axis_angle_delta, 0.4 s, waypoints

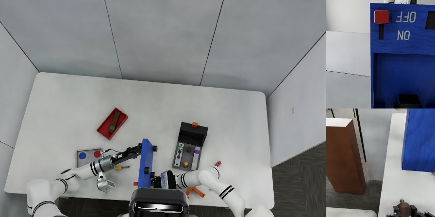R 179 42 49, -12 72 -69, 99 17 0, 23. L 320 63 220, 41 -90 15, 0 -17 -99, 33. Camera 53 -22 1323, 37 2 -93, 6 -100 0

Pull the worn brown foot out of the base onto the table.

right position: -0.7 1.9 -2.7; rotation: 0.74 0.63 -0.23 0.3; gripper: 1.1
left position: 0.0 0.0 0.0; gripper: 2.0
